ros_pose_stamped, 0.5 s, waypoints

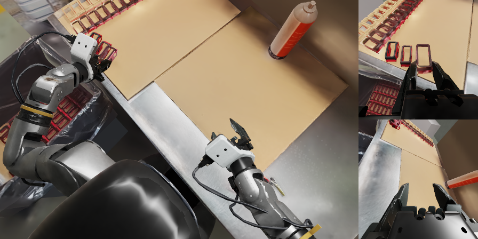R 257 31 122, 41 77 -50, 85 -11 52, 51. L 173 410 58, 71 26 -65, 35 -93 1, 27. Camera 90 7 693, 18 19 -96, 73 -68 0
right_pose: {position: {x: 0.2568, y: 0.0312, z: 0.1224}, orientation: {x: -0.561, y: -0.660, z: -0.489, w: 0.108}}
right_gripper: {position: 0.0506}
left_pose: {position: {x: 0.1728, y: 0.4097, z: 0.0583}, orientation: {x: -0.894, y: -0.167, z: -0.411, w: 0.068}}
left_gripper: {position: 0.0273}

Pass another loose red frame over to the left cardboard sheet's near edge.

right_pose: {position: {x: 0.2504, y: 0.0280, z: 0.1253}, orientation: {x: -0.617, y: -0.568, z: -0.524, w: 0.147}}
right_gripper: {position: 0.0509}
left_pose: {position: {x: 0.1728, y: 0.4096, z: 0.0583}, orientation: {x: -0.894, y: -0.167, z: -0.411, w: 0.069}}
left_gripper: {position: 0.0141}
